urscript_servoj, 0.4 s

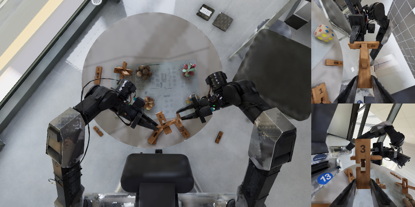R joints 18 111 -111 67 60 -117, 347 -86 575, -31 89 -35, 84 43 34, 25. L joints -31 116 -111 62 -66 26, 302 14 588, -48 -86 -16, -40 5 91, 25. Camera 302 0 1161, 15 2 -99, 0 -100 -2
servoj([0.3153, 1.9328, -1.9399, 1.1724, 1.0431, -2.0503]) # right
rq_move(189) # right
servoj([-0.5438, 2.0227, -1.9333, 1.0872, -1.1439, 0.4470]) # left
rq_move(188) # left

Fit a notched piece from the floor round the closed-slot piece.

servoj([0.3260, 1.9211, -1.9152, 1.1444, 1.0399, -2.0349]) # right
rq_move(254) # right
rq_move(255) # left
